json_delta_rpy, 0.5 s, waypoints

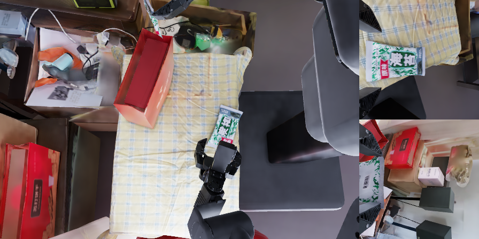R 372 -245 359, 83 38 -41, 43 -90 3, 79. L 160 51 48, -22 -65 -72, -95 31 0, 90. Camera 285 179 965, 0 -22 -97, -100 -2 0

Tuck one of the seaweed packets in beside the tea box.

{"right": {"position": {"x": 45.9, "y": 54.9, "z": -6.1}, "rotation": {"roll": 2.7, "pitch": -2.4, "yaw": -33.8}, "grip": 0.69}}
